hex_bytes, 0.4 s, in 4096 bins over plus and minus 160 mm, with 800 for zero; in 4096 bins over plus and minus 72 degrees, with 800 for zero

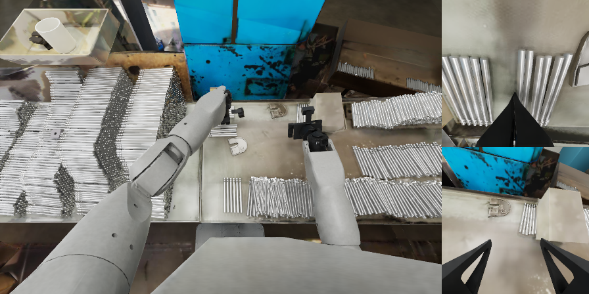R 365 720 432, 11 63 77, 98 -17 1, 89. L 6 819 502, 1 100 1, 5 1 -100, 0. Base. Head 0 66. Camera 840, -1 91 40, 100 1 0

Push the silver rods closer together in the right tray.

8008008008008008000317CF8328157F47F97FAFFF800800800800800
